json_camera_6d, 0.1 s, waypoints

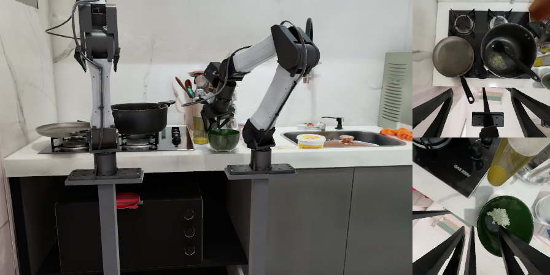R 24 -37 1225, -25 75 61, 75 -25 61, 56. L -368 -242 1186, -7 76 64, 99 -3 15, 98. Camera 323, 0 -98 -21
{"right": {"position": [0.024, -0.037, 1.225], "rotation": [-0.618, -0.607, 0.500, 0.747, -0.255, 0.615], "gripper": 0.056}, "left": {"position": [-0.368, -0.242, 1.186], "rotation": [-0.128, -0.645, 0.753, 0.989, -0.027, 0.146], "gripper": 0.098}}

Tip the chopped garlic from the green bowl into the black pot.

{"right": {"position": [0.022, -0.030, 1.231], "rotation": [-0.613, -0.608, 0.504, 0.751, -0.252, 0.610], "gripper": 0.056}, "left": {"position": [-0.368, -0.242, 1.186], "rotation": [-0.128, -0.645, 0.753, 0.989, -0.027, 0.145], "gripper": 0.098}}
